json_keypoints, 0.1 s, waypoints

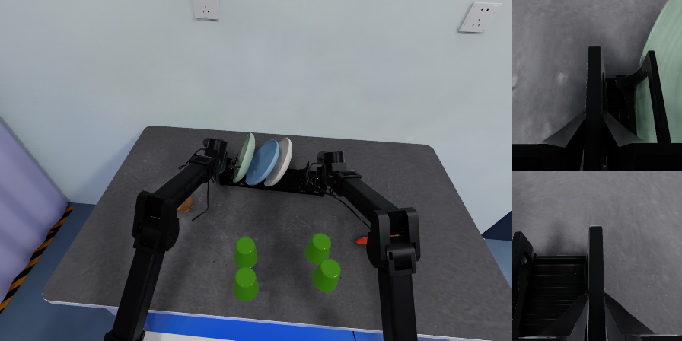R 627 -210 63, 72 -3 -69, -5 -100 0, 13. L 644 185 66, 72 -2 -69, -4 -100 0, 13. Camera -66 15 798, 69 4 -72, 8 -100 2
{"right": {"points": [540.5, -206.4, 146.0, 628.2, -193.8, 63.4, 626.8, -226.5, 63.4]}, "left": {"points": [557.5, 187.7, 149.1, 643.3, 168.4, 65.9, 644.6, 201.3, 66.1]}}

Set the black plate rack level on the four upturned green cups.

{"right": {"points": [540.9, -206.8, 152.9, 628.3, -201.2, 70.3, 627.3, -221.2, 70.3]}, "left": {"points": [558.3, 187.4, 155.9, 645.0, 175.9, 73.0, 645.5, 195.9, 73.2]}}
